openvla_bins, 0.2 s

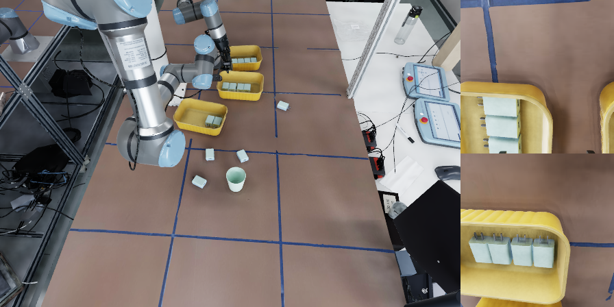R -51 -404 1356, 16 5 99, -99 -3 16, 78. L -5 -460 1446, 31 65 69, 11 -75 66, 78. Camera 1017, -1 -57 -82

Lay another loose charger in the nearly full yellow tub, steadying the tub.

185 150 138 101 130 143 224 128 128 128 128 128 128 225
